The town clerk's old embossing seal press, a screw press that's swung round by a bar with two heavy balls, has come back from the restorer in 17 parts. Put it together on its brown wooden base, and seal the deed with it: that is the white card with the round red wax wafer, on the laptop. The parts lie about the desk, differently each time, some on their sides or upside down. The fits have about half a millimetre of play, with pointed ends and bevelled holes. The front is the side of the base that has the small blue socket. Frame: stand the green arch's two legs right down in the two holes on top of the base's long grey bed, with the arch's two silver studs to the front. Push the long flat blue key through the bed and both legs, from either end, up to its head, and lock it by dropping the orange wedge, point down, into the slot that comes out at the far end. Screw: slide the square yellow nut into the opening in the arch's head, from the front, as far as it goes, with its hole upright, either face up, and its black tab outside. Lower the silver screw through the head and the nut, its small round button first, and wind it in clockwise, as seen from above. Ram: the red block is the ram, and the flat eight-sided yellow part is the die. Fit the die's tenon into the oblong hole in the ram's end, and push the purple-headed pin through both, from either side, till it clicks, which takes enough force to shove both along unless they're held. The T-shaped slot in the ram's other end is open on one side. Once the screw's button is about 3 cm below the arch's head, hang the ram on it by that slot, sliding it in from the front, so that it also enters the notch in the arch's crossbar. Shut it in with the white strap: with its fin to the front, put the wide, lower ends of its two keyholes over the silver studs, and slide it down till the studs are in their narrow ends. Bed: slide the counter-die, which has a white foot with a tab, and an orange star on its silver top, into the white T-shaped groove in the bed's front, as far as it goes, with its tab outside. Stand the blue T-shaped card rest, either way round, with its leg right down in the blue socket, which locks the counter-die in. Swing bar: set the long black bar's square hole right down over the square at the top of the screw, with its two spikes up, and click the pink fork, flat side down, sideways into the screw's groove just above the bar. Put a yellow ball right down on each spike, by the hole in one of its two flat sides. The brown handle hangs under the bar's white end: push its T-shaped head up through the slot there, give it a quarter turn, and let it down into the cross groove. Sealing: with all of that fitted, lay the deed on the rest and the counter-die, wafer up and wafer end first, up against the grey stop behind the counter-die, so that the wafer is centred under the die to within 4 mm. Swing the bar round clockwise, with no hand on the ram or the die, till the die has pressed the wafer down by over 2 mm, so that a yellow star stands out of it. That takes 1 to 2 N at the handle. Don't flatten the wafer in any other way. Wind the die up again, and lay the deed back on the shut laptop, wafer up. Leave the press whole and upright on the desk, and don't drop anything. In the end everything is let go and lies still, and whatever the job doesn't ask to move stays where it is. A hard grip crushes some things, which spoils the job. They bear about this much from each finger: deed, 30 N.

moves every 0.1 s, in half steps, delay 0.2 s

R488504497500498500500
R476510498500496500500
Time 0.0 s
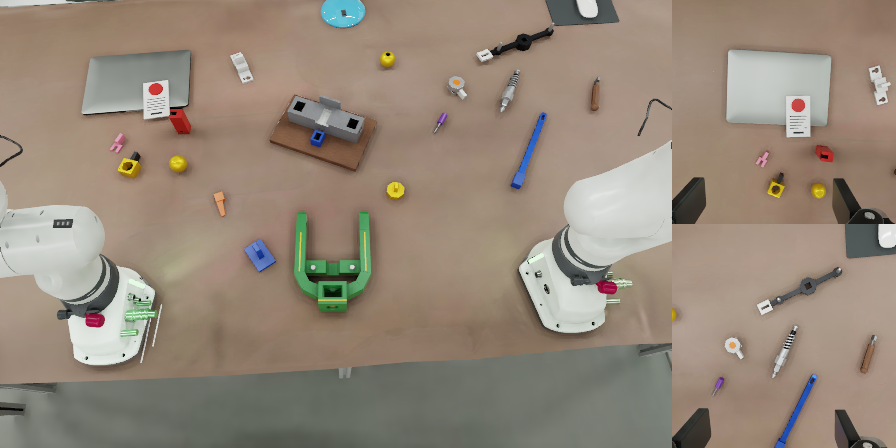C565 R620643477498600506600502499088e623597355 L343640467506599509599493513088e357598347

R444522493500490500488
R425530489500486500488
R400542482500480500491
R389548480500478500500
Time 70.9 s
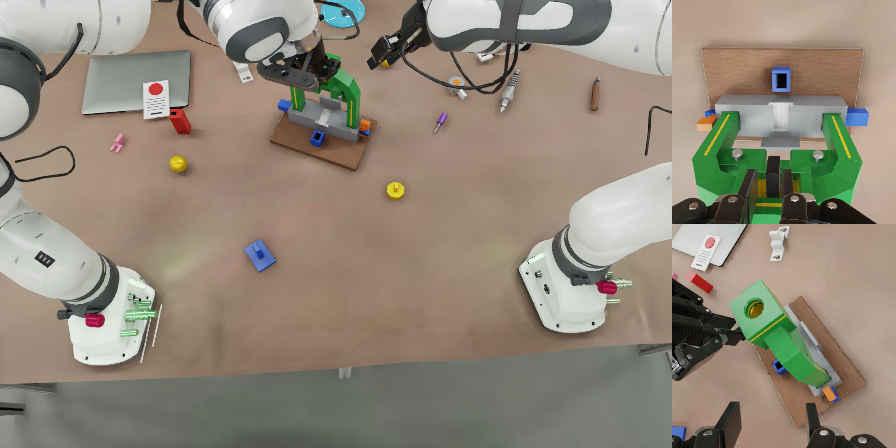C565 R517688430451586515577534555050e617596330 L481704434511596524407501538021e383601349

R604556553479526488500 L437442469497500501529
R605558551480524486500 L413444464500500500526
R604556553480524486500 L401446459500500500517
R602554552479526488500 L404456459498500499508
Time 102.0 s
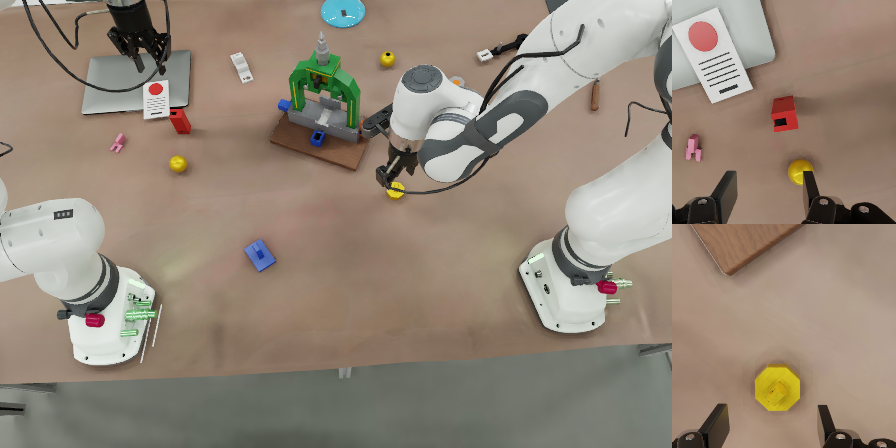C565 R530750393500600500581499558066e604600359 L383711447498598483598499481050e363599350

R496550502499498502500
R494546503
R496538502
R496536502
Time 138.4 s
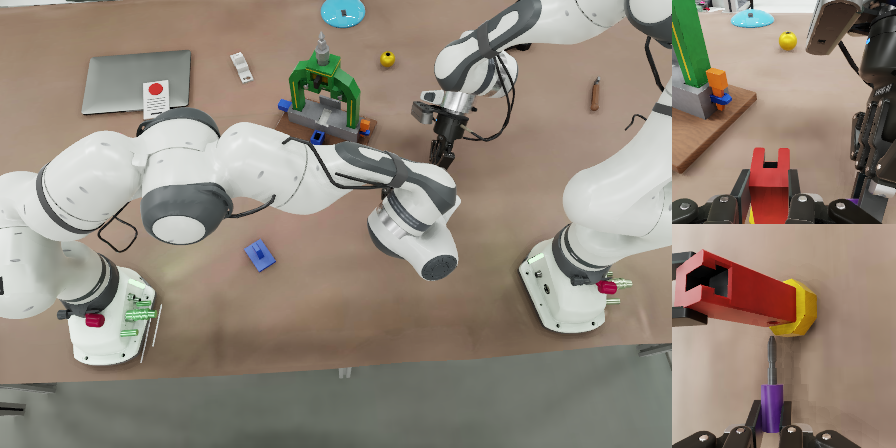C565 R554760398478574437495564577016e619614391 L533745396495550586600500506029e436647338

R487500499
R486500501
R487500499
R487500499
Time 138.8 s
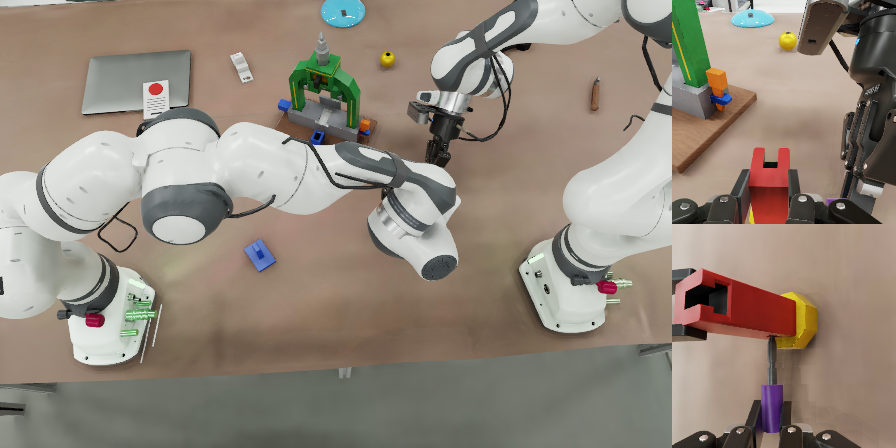C565 R551760398477574436495564576016e618615392 L533745396495550586600500506029e436647338

R485500498
R485500498
R485500498
R485500498
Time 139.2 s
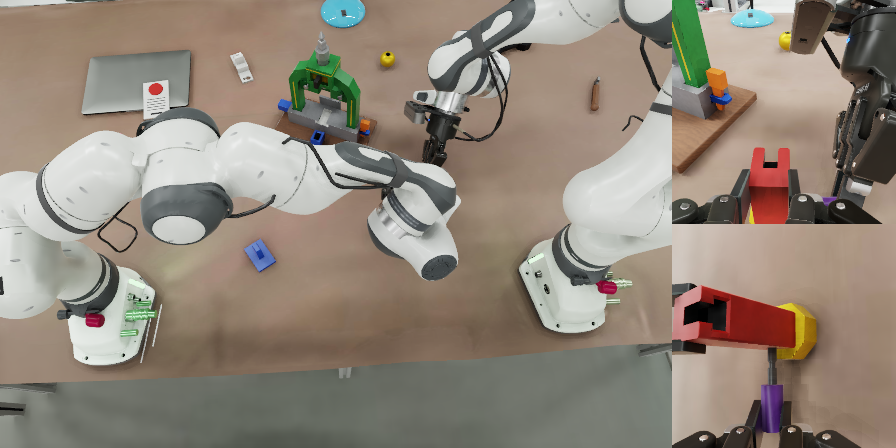C565 R548760398477574436495564576016e617616393 L533745396495550586600500506029e436647338

R488500497
R485500498
R483500497
R482500499
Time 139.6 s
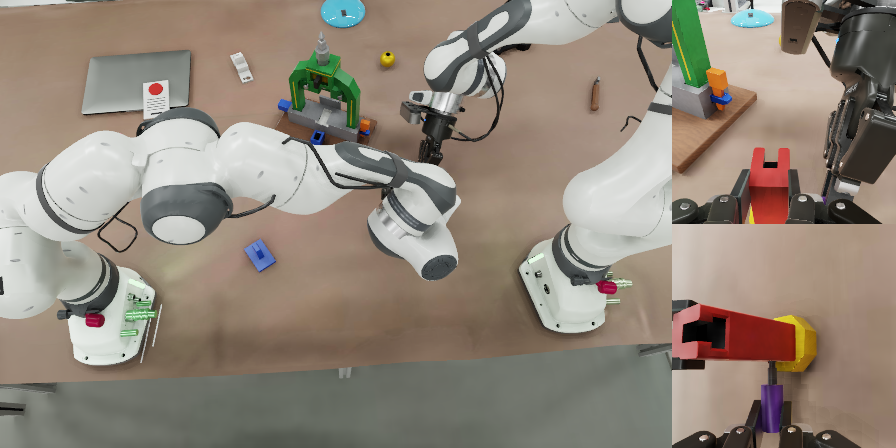C565 R546760398477574436495564576016e617616393 L533745396495550586600500506029e436647338

R483500497
R483500497
R483500497
R485500498
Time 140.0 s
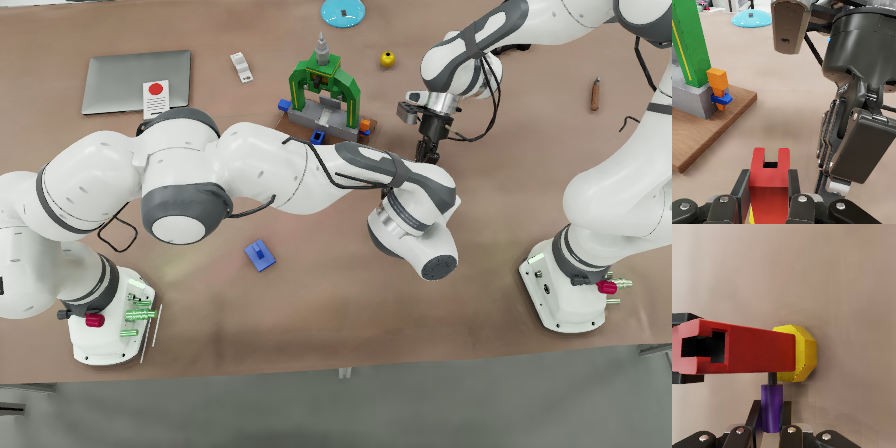C565 R544760398478574436495564576016e616617394 L533745396495550586600500506029e436647338

R488500497
R489500498
R494500499
R494500499
